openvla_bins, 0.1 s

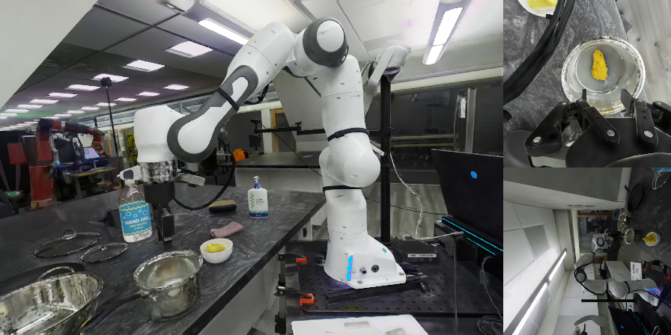R -227 195 647, 4 98 18, 52 13 -84, 58. Camera 443, -8 -99 -15

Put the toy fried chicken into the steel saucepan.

128 127 128 128 128 128 166
